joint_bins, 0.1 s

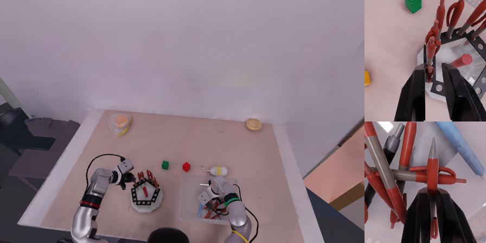R joints -87 -46 92 45 8 -23 70, 351 -168 20, 2 4 -100, 80 60 4, 8. L joints -78 77 -56 24 -49 40 -63, 368 216 154, 41 -52 -75, -77 -64 3, 17. Camera -46 -31 991, 68 3 -73, 6 -100 1

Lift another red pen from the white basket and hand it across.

125 125 127 124 130 130 131 0 128 128 128 128 128 128 128 52
